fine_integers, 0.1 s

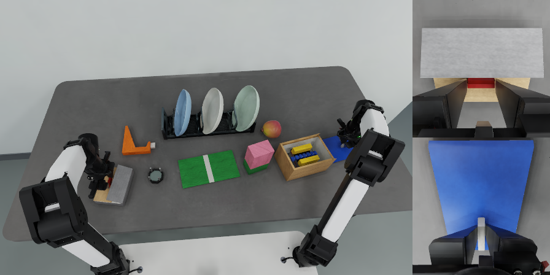R 405 -580 23, 6 -20 -98, 98 22 2, 10. L 288 370 49, 0 0 -100, -99 16 0, 38. Camera -85 25 878, 55 -3 -83, -6 -100 -1
40481,-58005,2333,18522,23104,-1780,1008,28789,37030,4874,-20347,23923,20,3781

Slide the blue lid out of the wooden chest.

40323,-57903,2039,18596,23123,-1953,0,28600,37031,4653,-20487,23894,102,2706
